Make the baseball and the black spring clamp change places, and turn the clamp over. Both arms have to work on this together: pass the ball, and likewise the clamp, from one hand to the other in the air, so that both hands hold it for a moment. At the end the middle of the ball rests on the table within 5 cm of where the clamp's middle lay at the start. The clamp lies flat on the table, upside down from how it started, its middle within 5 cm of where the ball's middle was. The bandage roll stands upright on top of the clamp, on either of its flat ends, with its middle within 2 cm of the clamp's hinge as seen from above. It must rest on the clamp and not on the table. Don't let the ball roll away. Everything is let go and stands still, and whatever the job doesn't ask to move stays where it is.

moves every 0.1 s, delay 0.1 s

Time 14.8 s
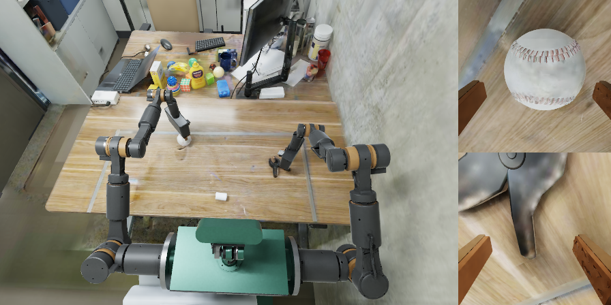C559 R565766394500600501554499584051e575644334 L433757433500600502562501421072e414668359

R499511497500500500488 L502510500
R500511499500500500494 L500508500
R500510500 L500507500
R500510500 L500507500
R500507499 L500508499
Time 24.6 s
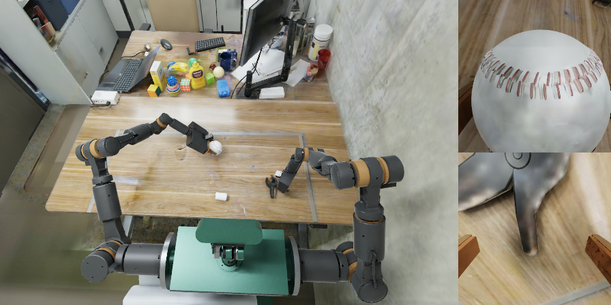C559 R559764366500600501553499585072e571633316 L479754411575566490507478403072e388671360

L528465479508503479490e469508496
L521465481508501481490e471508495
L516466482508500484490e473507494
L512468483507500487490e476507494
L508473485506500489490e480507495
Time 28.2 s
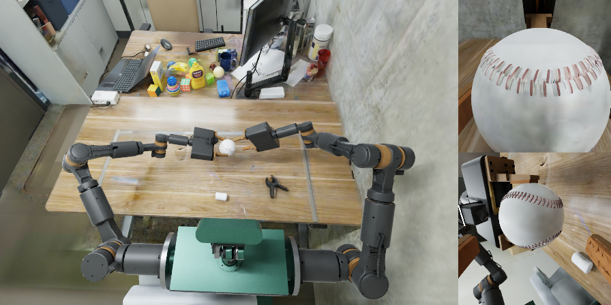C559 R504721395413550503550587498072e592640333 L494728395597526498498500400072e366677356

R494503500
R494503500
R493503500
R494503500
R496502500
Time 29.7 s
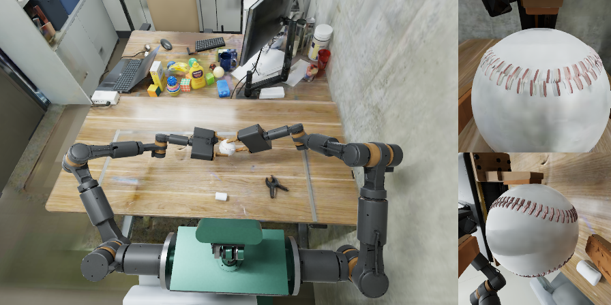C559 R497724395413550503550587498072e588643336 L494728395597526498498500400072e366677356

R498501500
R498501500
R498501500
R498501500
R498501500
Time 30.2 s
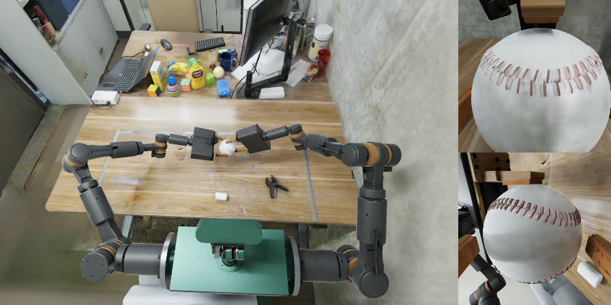C559 R496725395413550503550587498072e587644336 L494728395597526498498500400072e366677356

R498501500
R498501500
hold
R498501500
R498501500
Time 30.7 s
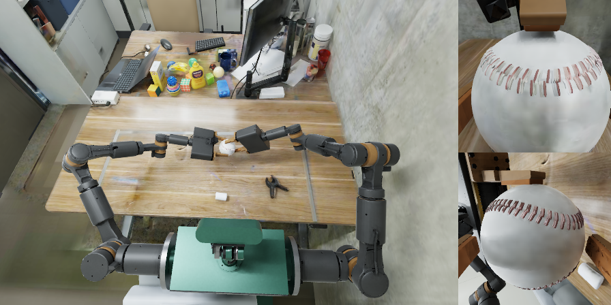C559 R495725395413550503550587498072e586644337 L494728395597526498498500400072e366677356

R498501500
R499500500500500500492
R500500500500500500492
R500500500500500500484
R500500500500500500492
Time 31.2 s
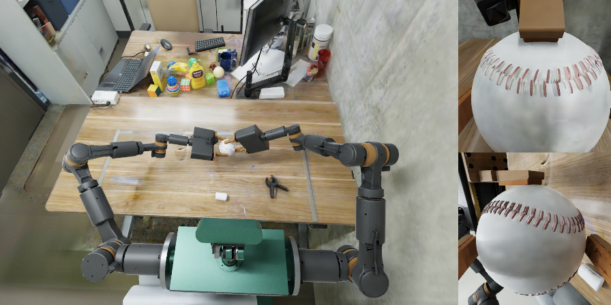C559 R494726395414550503550586498070e586644337 L494728395597526498498500400072e366677356

R500500500500500500492
R500500500500500500492
hold
hold
hold
L500500500500500500514
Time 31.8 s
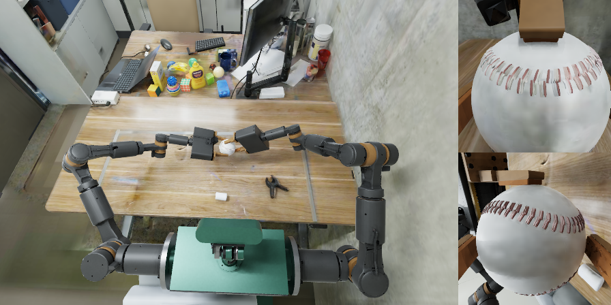C559 R494726395414550503550586498070e586644337 L494728395597526498498500400072e366677356

hold
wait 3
L499499500
L497498500
L493496500
L491494500
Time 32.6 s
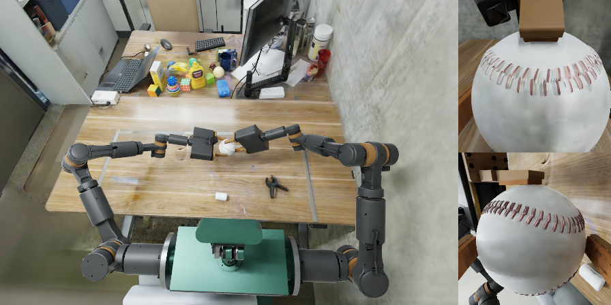C559 R494726395413550503550587498070e586644337 L493727395597525498497500400073e365677356

L490493501
L490494500
L490494500
L490493501
L490493501
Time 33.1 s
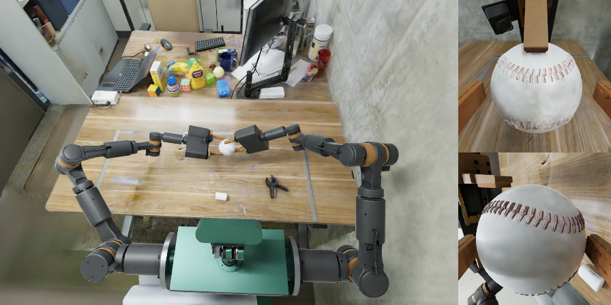C559 R494726395414550503550586499070e586644337 L488724395597525497497500400073e361675354

L490493500
L493495500
L495497501
L498499500
hold
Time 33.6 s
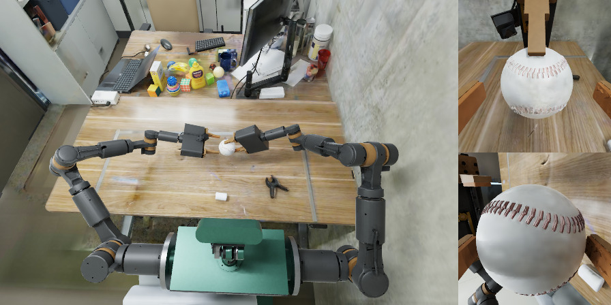C559 R494726395414550503550586499070e585644337 L484721395597525497497500400073e359673352

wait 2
R504509498500498496490e495500499
R517531493502495486490e484500496
R537554491505491474490e471500491
R560564494506488464490e461502487
R582559500507489458490e457504484
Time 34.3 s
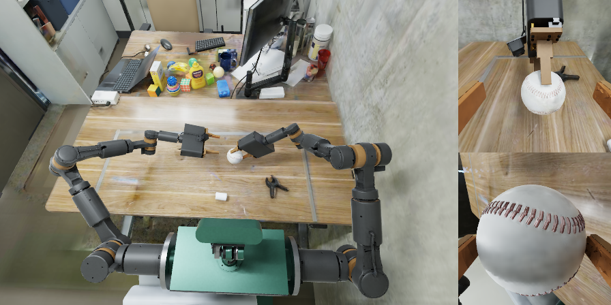C559 R506743392432573497573568507070e577645335 L484721395597525497497500400073e359673352

R595542507507491457490e459505482
R594520512507493460490e463506483
R578502514506496467490e471506485
R548495510504499480490e483504491
R517497504502500493490e494501496
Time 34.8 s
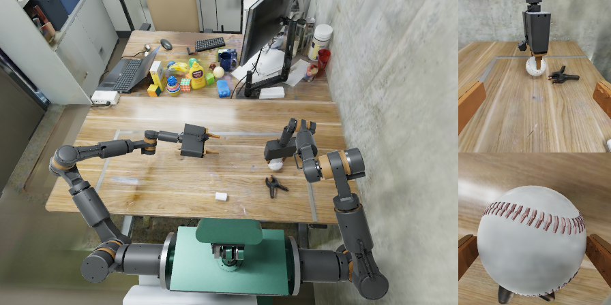C559 R553758395497600500597503522069e558647327 L484721395597525497497500400073e359673352

R502499500
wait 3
R500502500
R500503500
R500506500
R500509500
R500508500
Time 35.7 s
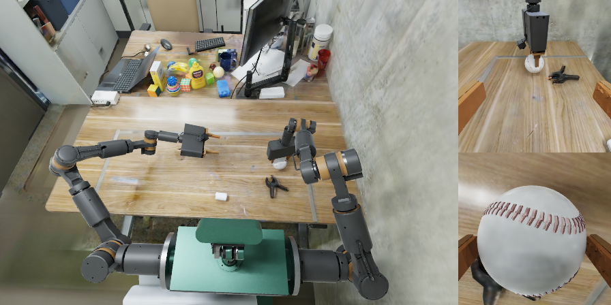C559 R555759395501600501598499522069e557648327 L484721395597525497497500400073e359673352

R500507500
R500506500
R500505500
R500503500
R500502499
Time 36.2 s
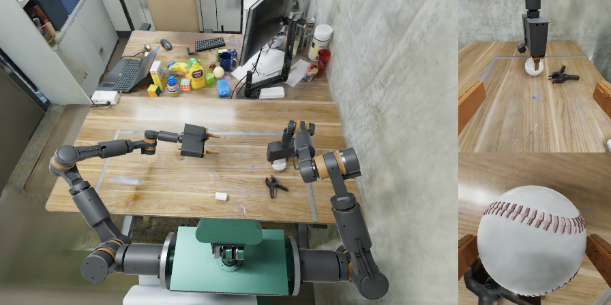C559 R555762395501600501598499521069e557649328 L484721395597525497497500400073e359673352

hold
hold
R500500500500499500514
hold
hold
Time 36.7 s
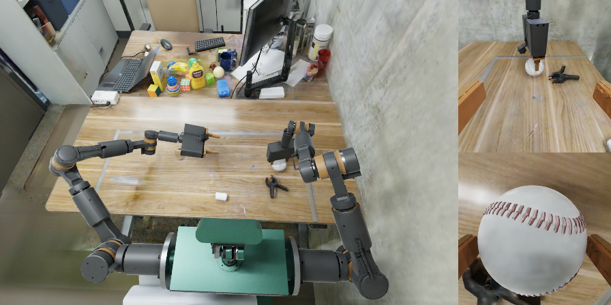C559 R555762395501600501598499522072e557649328 L484721395597525497497500400073e359673352

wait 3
R500498500
R500497500
R500494500
R500492500
R500490501
R500489501
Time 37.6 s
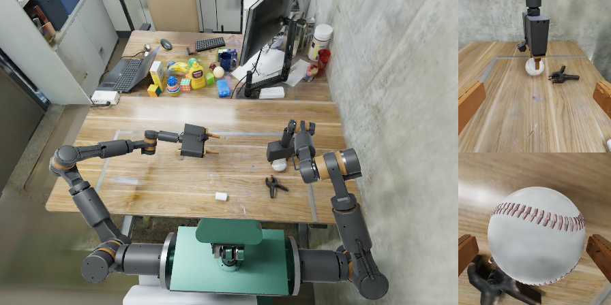C559 R555760395500600501597500522073e557648327 L484721395597525497497500400073e359673352

R500488500
R500488500
R500488501
R500488501
R500491501
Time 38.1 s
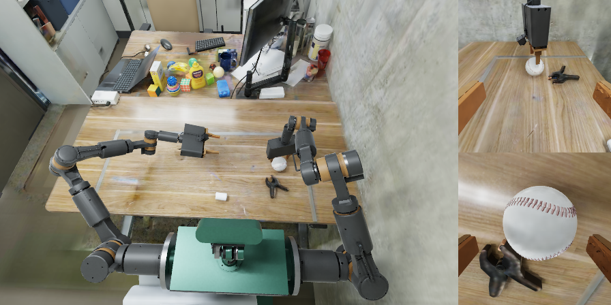C559 R554754395500600500597500523073e557646325 L484721395597525497497500400073e359673352

R501495500
R501498500
hold
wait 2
R503502497499498500500e503498500
R510508488499492499500e510493499
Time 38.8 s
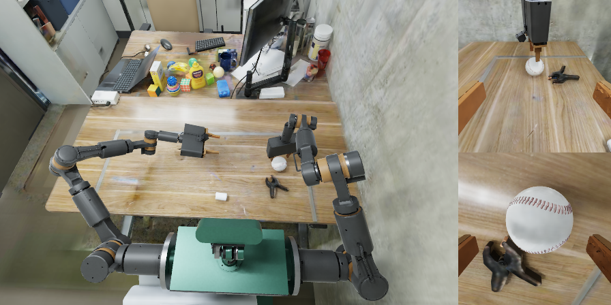C559 R555752395500600500597500524073e558645324 L484721395597525497497500400073e359673352

R515515476498484498500e519485497
R514517465497477499500e526481495
R508516459498471500500e530479492
R500513457499468502500e532479491
R492508460500468503500e531482491
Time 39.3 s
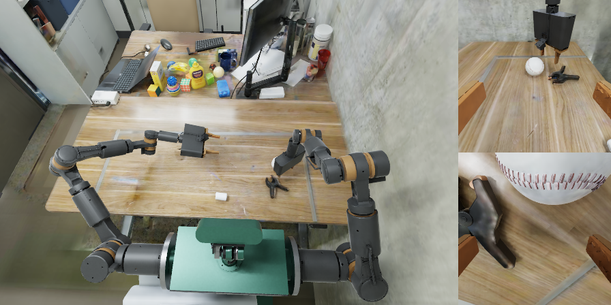C559 R561759381504600498582498557073e568638322 L484721395597525497497500400073e359673352

R489503467501473503500e525486492
R491501480501484503500e515492495
R496500493500495501500e505497498
hold
hold
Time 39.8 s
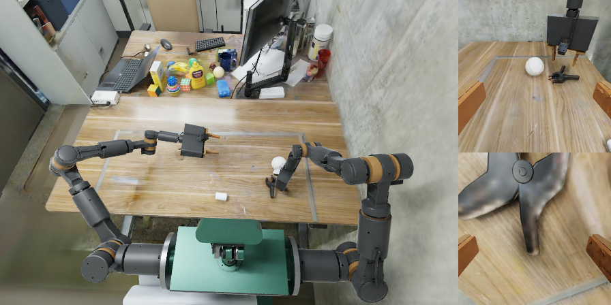C559 R557762367500600500554500584073e578632319 L484721395597525497497500400073e359673352

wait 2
R501502500500500500494
R502504499500500500494
R503507498500500500484
R503509498500500500486
R504510498500500501484
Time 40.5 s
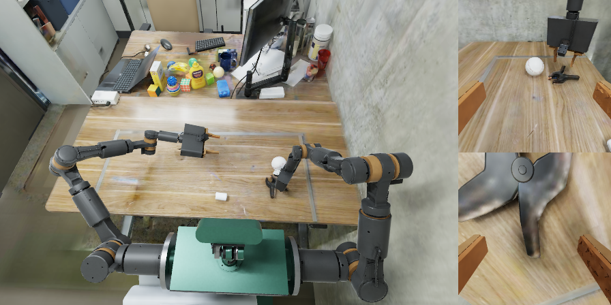C559 R557763367500600500554500584058e578632320 L484721395597525497497500400073e359673352

R504511498500500501485
R503510497500500500487
R502509498500500500492
R501509499
R500509500
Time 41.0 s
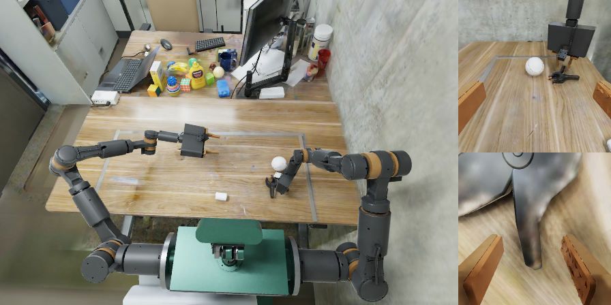C559 R559769366499600501554500584038e580634323 L484721395597525497497500400073e359673352

R500509500
R500509499
R500505499
R500503500
R500503500
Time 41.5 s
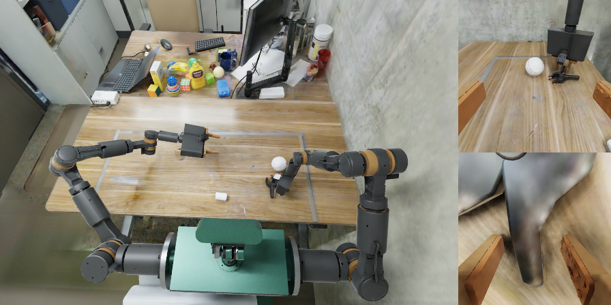C559 R559773366499600501554500584038e580636325 L484721395597525497497500400073e359673352

R500502500500500499492
R500501500500500499492
R500500500500500500484
R500500500500500500484
R500500500500500500485
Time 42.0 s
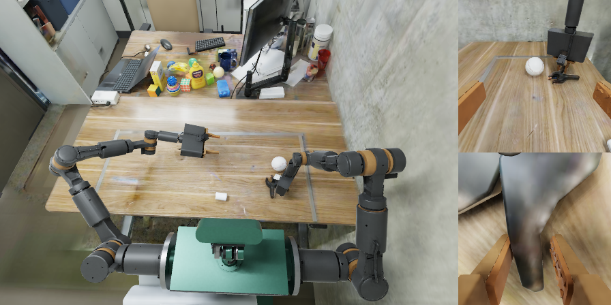C559 R559773366500600501554500584021e579636326 L484721395597525497497500400073e359673352

R500500500500500500488
R500500500500500500489
R500500500500500500493
R500500500500500500493
R500498500500500500493
